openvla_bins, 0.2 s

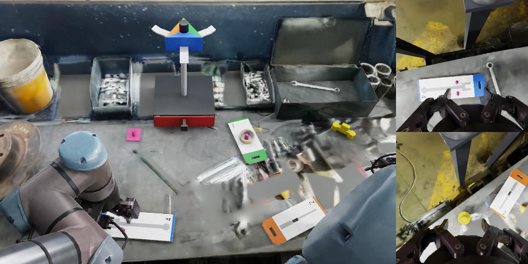R 447 216 834, -4 59 80, -85 -44 28, 87. L -217 214 834, -4 59 81, -99 -12 5, 87. Camera 847, 3 -59 -81

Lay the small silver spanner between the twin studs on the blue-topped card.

128 128 128 128 128 128 255 83 123 130 129 109 101 255
